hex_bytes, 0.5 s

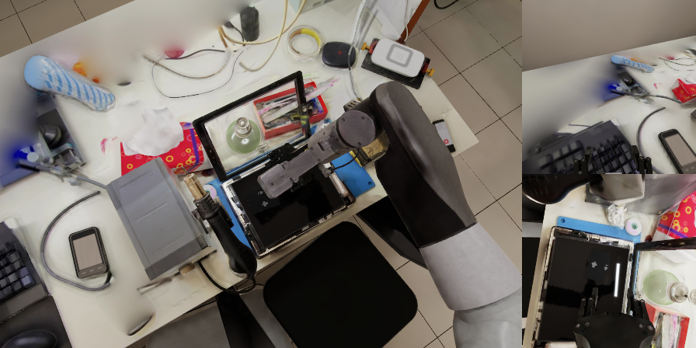R 60 685 171, -47 88 -11, -56 -19 81, 52. L -528 637 -39, -6 62 78, 100 -2 9, 69. Camera 756, 3 97 24, 100 -3 0

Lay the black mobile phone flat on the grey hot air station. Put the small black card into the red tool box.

8397E38489E177B43144C7FF8988057EB7A17E3000
